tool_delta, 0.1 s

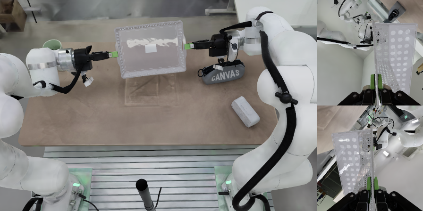R 120 818 698, -99 1 -15, 10 -72 -68, 4. L -181 816 656, 99 -1 14, -9 72 68, 4. Camera 1063, 0 89 45, 100 0 0

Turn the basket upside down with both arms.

R501501501500499451496 L502500502499500549496
